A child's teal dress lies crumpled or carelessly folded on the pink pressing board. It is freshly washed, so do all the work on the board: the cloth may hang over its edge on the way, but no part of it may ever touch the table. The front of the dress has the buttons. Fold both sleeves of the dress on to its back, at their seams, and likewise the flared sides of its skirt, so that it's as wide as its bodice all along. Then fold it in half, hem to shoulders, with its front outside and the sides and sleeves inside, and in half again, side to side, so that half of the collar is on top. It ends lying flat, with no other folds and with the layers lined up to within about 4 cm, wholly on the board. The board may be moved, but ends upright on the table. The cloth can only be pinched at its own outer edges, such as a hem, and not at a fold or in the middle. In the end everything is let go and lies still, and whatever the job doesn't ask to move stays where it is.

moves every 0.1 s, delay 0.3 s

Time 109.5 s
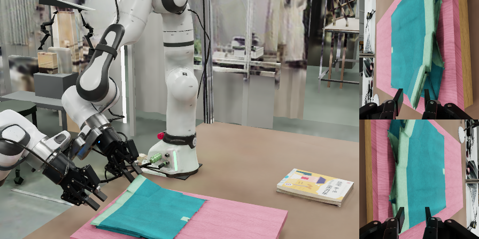C517 R450655558577561483557422475038e318567499 L470655602562561451443578526037e485526693

R490480507504503501500 L490475516501501502500
R497477511509507503500 L495464521502501505500
R505479516513510505500 L501458524503502509500
R518485518517514508500 L512456525505502513500
R526492520520517510500 L522459527506503516500
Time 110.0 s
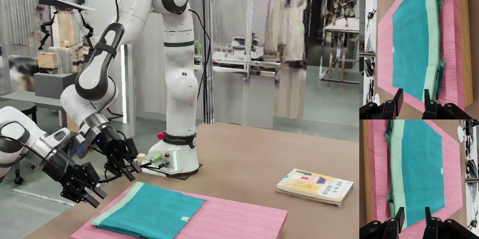C517 R450652558577562484557422473038e318566498 L469653603563561452444579526037e488526693

R531498522521519513500 L528462528506504517500
R533500525522520514500 L530463527505504518500
R533500527522520514500 L530464524503505517500e630537523
R532500529522520514500 L529463522502506516500e621547527
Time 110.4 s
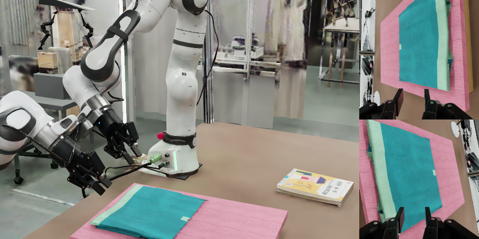C517 R455645561573566484555429456038e322562500 L470641607559567454438573528037e507524695

R530501529522520514500 L527465520501506516500
R529501529521521515500 L526466519500506516500
R528502530520521515500 L527468518499506515500
R529503531520522515500 L527469519499505515500
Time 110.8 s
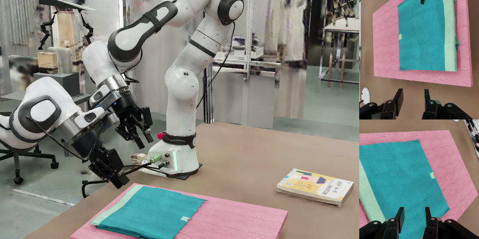C517 R466644565563576485550445434038e333555510 L478632614548578460429561534037e537531700

R529505533519522514500 L527471521499504515500e572574537
R530506533518522514500 L526473523500503515500e564577535
R531506534517523514500 L525475524500503515500
R531506534517523514500 L525477524500503515500
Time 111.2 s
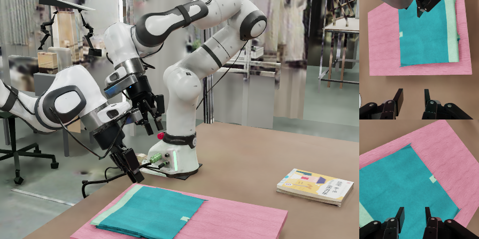C517 R476643568551585487540463416038e347550518 L485623617536585462423550539037e559544709

R532507534516523514500 L525478523500503515500
R532507534516524514500 L526480522500502515500e532575535
R532508534515524514500 L527481522500502514500e525572535
R532508535514524514500 L526482521500502514500
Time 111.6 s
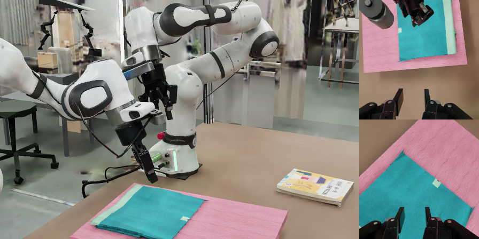C517 R486644573539591488522478405038e361548525 L492615623523591465418537543037e572561716

R533508535513524514500 L526482521499502514500
R534509535512524513500 L527481520499501514500
R534510533510523512500 L526482518499501513500e498546545
R532511531508521510500 L524483516499500512500e493534546
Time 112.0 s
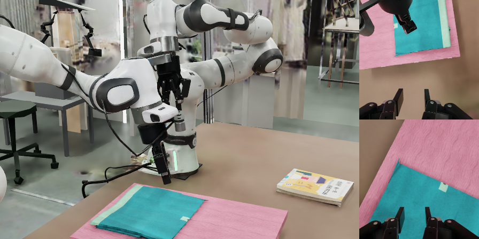C517 R495647577525596491500491400038e376549530 L498611628510595469415524547037e578577724

R529513528505518509500 L523486514499499509500
R521513525503512506500 L517489509498498505500
R518513524502509505500 L512491507497499504500e487507534
R515512523503508504500 L509492506497499504500e486504531
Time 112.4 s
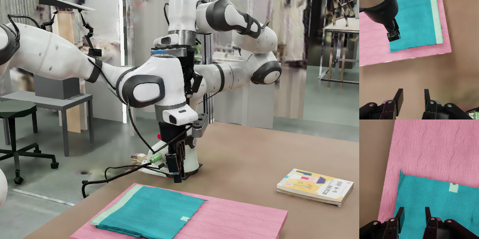C517 R503648582511599497478499402038e390552533 L504607633496596472414511550037e579588733

R514510523503508504500 L509492505497499503500
R515509521503508504500 L511492505497498502500
R515508520503508504500 L511492504497498502500e483499531
R515507520504507504500 L509491504497499503500e482498531
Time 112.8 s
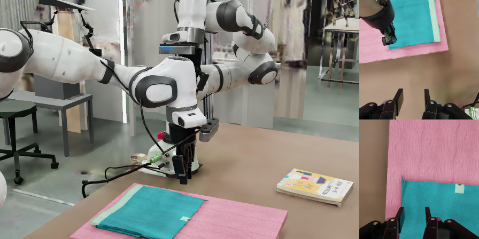C517 R507650584506600496469499405038e397557536 L507605635491596474414505550037e577590741

R515508520504507504500 L510492504497499502500
R513507520504505504500 L511493503497498501500
R510506519503504503500 L508494501497497499500e484494522
R507506518503502502500 L505495500497498499500e488493516
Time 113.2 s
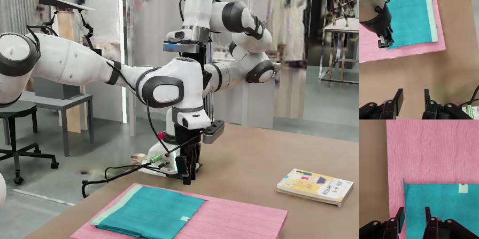C517 R510651586504600497463498407038e401559537 L509604637486596474414502551037e574590746

R505505517503502502500 L504496499497498498500
R504505517503501502500 L504497499498498498500
R504504516503501502500 L504498499498498497500
R506503514 L503498499499498497500
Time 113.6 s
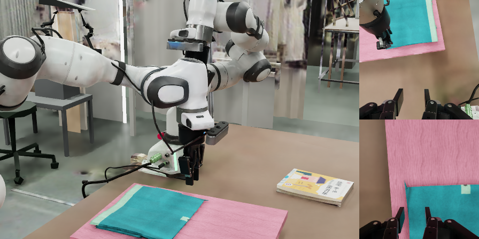C517 R512651586502600497460498408038e404561538 L510603637484595474414500551037e571590751

R506502510 L502499500
R504500507 L501501500
R501498504
R499497502
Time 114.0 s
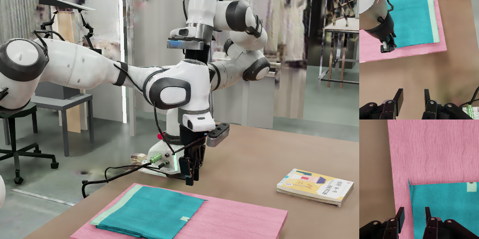C517 R512653589500600499459499409038e405563538 L511602637486595472413502550037e570589752

R498497501
R498497499
R498498499
R498498498
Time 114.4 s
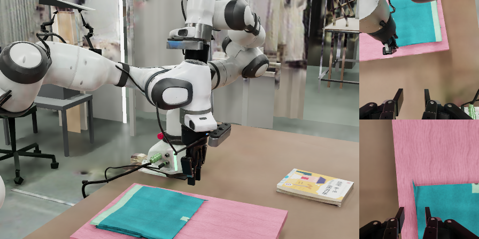C517 R513653591500600499459499409038e407565539 L512603637488595472413503549037e569587753

R498498498
R498498498
R498498498
R498498498
R498498498
R498498499
R498499499
R497499499
R498500498
R498501499
R498501499
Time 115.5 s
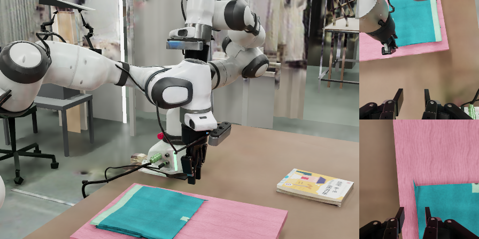C517 R513653591500600499459500409038e407564539 L511603637488595472413503549037e569587753

R498501500
hold
hold
hold
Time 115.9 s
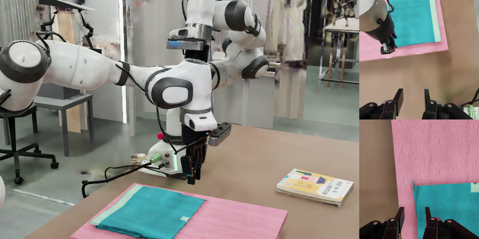C517 R513653590500600499459499409038e406564539 L511603637487595472413503549037e569588753

hold
R502499499
R502500499
hold
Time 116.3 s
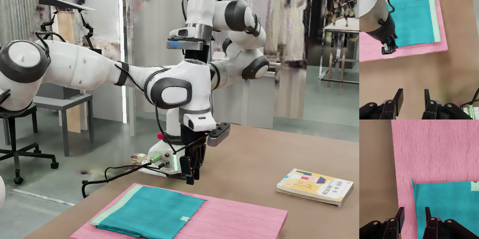C517 R512653590500600499459499409038e406564539 L511603637487595472413503549037e569588753

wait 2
R501513500
R500526499
R499536500500498500500
R498543501
R500541502
R503537502
R505527503
R506518504
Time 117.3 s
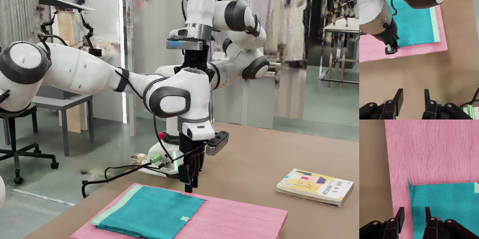C517 R511660589499600499459499409038e406565539 L511603637487595472413503550037e569588753

R505512504
R505512504
R505512504501499499462
R505512503501499499462
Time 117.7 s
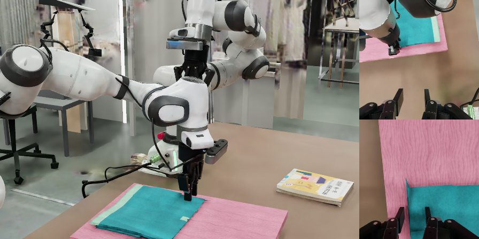C517 R510665589500600499460499408038e406567541 L511603637487595472413503550037e569588753

R504512503500499499464
R502514504500500500480
R503514504500500499484
R503513504500500499485
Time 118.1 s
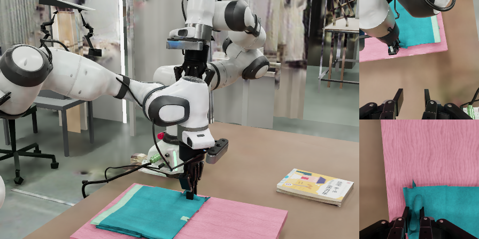C517 R511665589500600500460500408018e406567541 L511603637487595472413502549037e569588753

R503513504500500499486
R503513504500500499486
R503513504
R503513504
R503513504
R503513504
R503503502507500496490
R502493501514500493490
R500484498521500490490
R496475494524500489490
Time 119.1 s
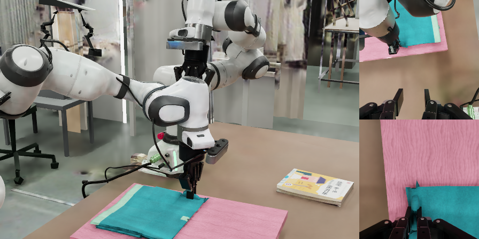C517 R511665589500600501460500408013e405566540 L511603637487595472413502549037e569588753

R488469489525500490490
R482464488525500492490
R479463487526499492490
R477464488526499493490
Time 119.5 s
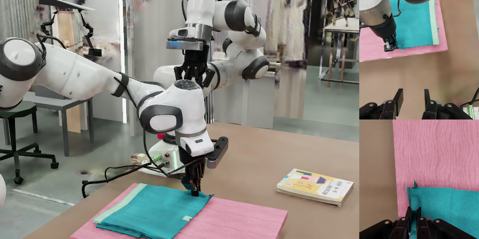C517 R515662590511597519462522410012e401560538 L511603637487595472413503549037e569588753

R477466487526498493490
R476467488527498493490
R476468488527497493490
R476468488527497492490
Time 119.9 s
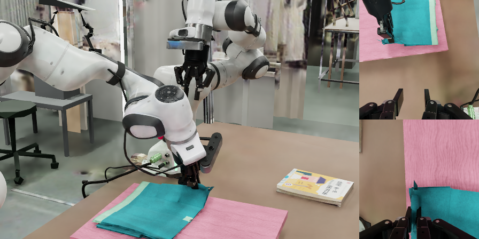C517 R514654585523588542466548419012e397548528 L511603637487595472413503549037e569588753

R476468488527497492490
R477468487528497492490
R478469485528497491490
R480469485529496491490
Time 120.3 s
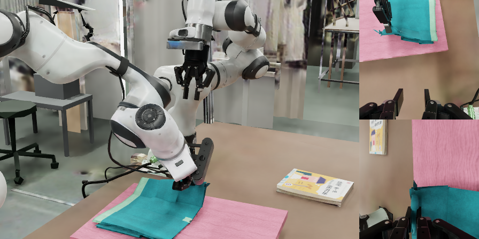C517 R511647579531572562473569434012e398537515 L511603637487595472413503549037e569588753

R481470484530497490490
R482471483530497490490
R480474477528497490490
R479477471526498491490
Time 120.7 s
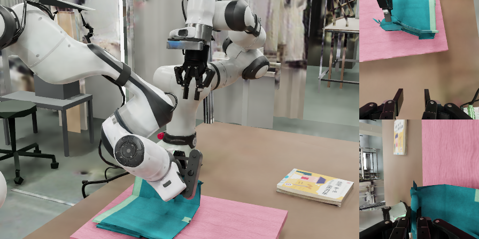C517 R506643572537552577481585452012e400531502 L511603637487595472413503549037e569588753

R478483467520498493490
R478489466515499495490
R481490474511498497490e504496482
R480495477507497498490e502496483
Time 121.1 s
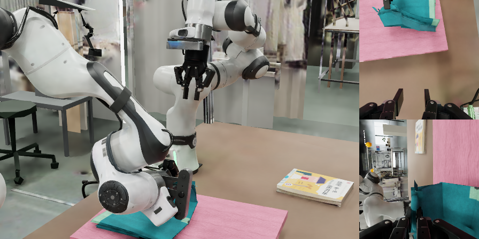C517 R502641562539529587490596473012e403529494 L511603637487595472413503549037e569588753

R478501477503496500490
R479503482502496501490
R479507482497496503490e500493462
R479508483494495505490
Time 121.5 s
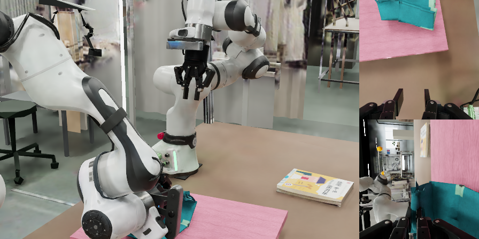C517 R498643550542523588492597479012e404528491 L511603637487595472413503549037e569588753

R482504489495495504490
R484501494495496505490
R485500498494496505490e502498417
R486500500494496505490
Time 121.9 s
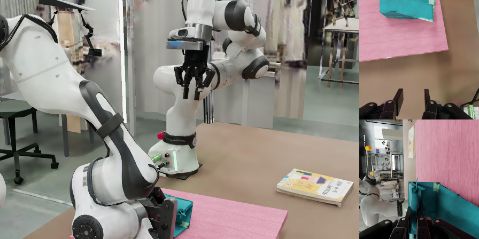C517 R494650541541533585488594469012e404527486 L511603637487595472413503549037e569588753

R490493505497496503490
R494492505497496502490
R496494505496496502490
R497495505496496502490
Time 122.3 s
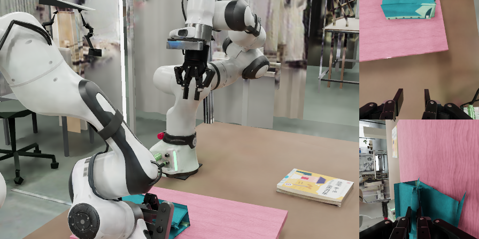C517 R490655536538546580481589458012e405526470 L511603637487595472413503549037e569588753

R498495505496496503490
R500495505496497503490
R502494505496497503490
R503491507498497502490
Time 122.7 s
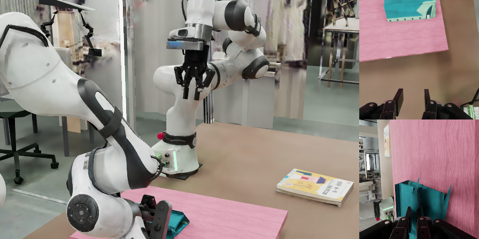C517 R488657534536553577479585452012e405526464 L511603637487595472413503549037e569588753

R505488509
R505487509502498500490
R506486509503498500527
R505486509503498500527
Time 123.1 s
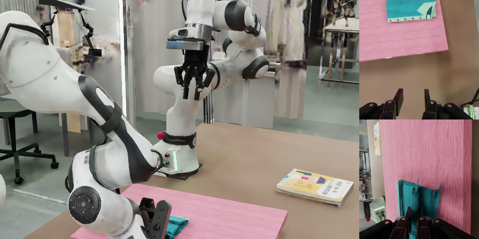C517 R487660533534559573477581446012e404526464 L511603637487595472413503549037e569588753

R505486510503498500527
R505487509503498500515
R504490506
R502495503
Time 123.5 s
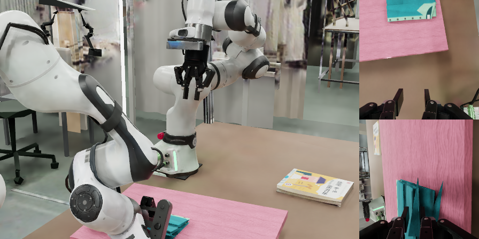C517 R487659533533559573477581446029e404526464 L511603637487595472413503549037e569588753

R500498501
hold
R498501500
R498502500
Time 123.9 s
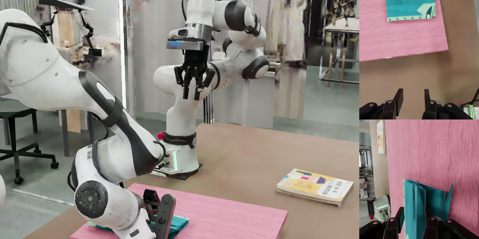C517 R489656535533557575477582447038e404526463 L511603637487595472413503549037e569588753

R498502500
R498502500
R498502500
R498502500
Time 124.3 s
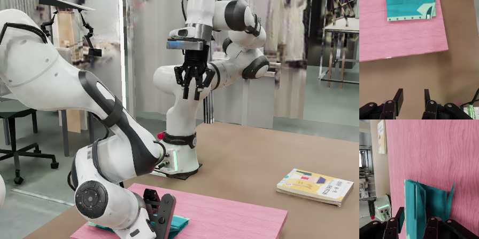C517 R489656535533557575477582447038e404526462 L511603637487595472413503549037e569588753

R498502500
R498502500
R498502500
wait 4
R496489491498500499500
R492478481497499499500
R493476483 Le491495511
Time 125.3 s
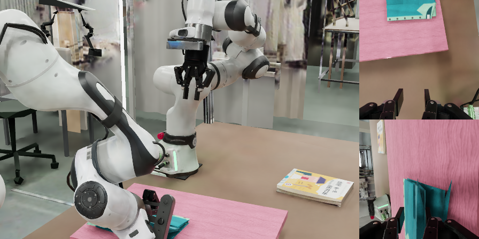C517 R488656535532557575477582447038e404526461 L511603637487595472413503549037e569588753

R494462482499499498500 Le488493513
R491457480496498498500
R492463485496499498500
R491462486494498497500
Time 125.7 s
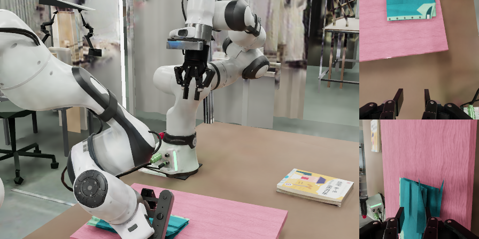C517 R487654531530563571478578441038e400527453 L511603637487595472413503549037e569587753

R490468485492497498500 L498500503e483489518
R490472483490497499500 L498500503e483490517
R492481488493498500500 L499501502
R493485489494499500500 L500502501
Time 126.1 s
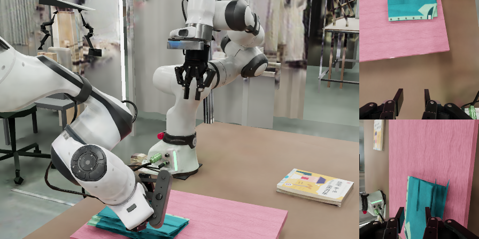C517 R485643526529567569481574435038e389530440 L512602637488595472413503549037e567586755

R494486491495498500500 L498503501
R495485492496498500500 L496502500e496501504
R495484493497498500500 L496500500e496501505
R496484494497499499500 L498500500
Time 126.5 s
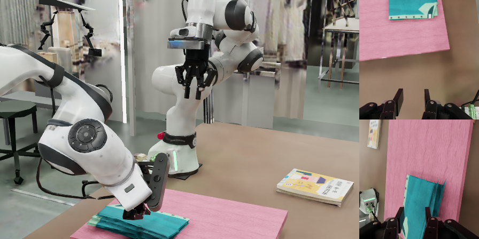C517 R483638523527573562484567428038e377529443 L512602637488595472413504548037e563582759

R497484494498499499500e482507490
R497485495498499499500e484508487
R496485496499499499500
R496487497
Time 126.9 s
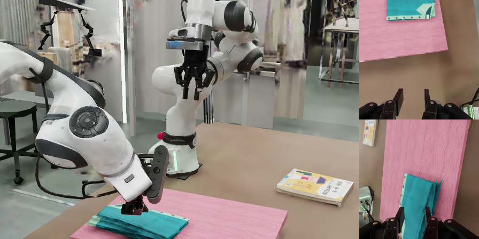C517 R482635521525577559485563424038e371529445 L511603637487595472413503549037e562582759

R497490496 Le494498506
R498492497 Le495498505
R498494498
R498494499
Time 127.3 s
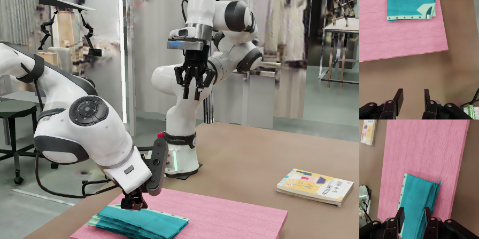C517 R482632520525579556487561422038e369530444 L511603637487595472413503549037e562582760

R498495499
R498495499
R499496499
R499497499
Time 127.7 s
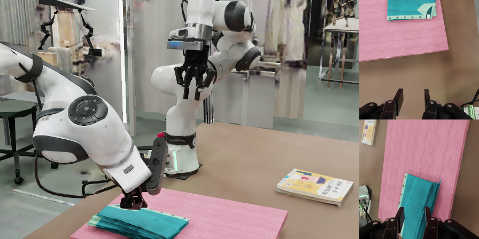C517 R482632519525578557487561422038e368530443 L511603637488595472413503549037e560581761

hold
hold
hold
hold
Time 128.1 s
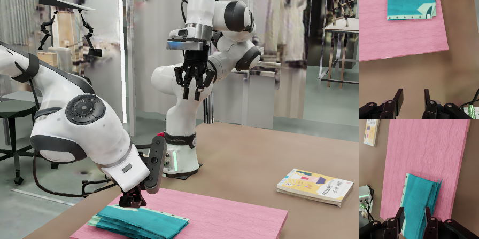C517 R481630519526578558487562423038e366531442 L511603637488595472413503549037e560581761

hold
hold
hold
hold
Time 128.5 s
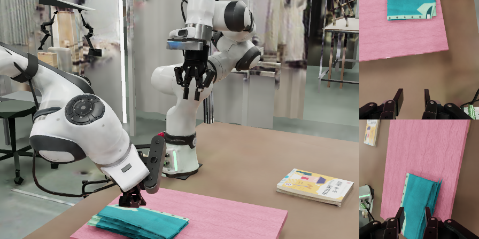C517 R481630519526578558487562423038e366531442 L511603637488595472413503549037e560581761

hold
hold
hold
hold
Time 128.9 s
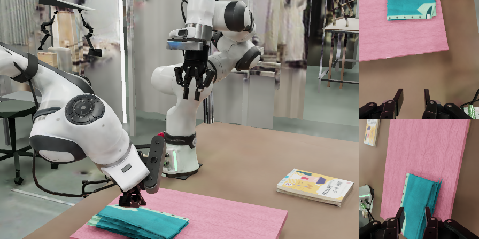C517 R481630519526578558487562423038e366531442 L511603637488595472413503549037e560581761

hold
hold
hold
hold
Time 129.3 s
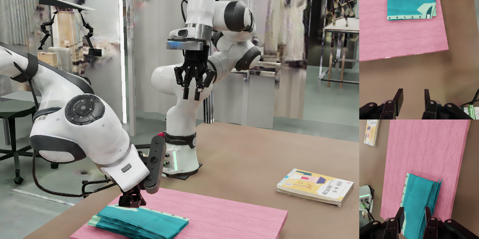C517 R481630519526578558487562423038e366531442 L511603637488595472413503549037e560581761

hold
hold
hold
hold
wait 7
done
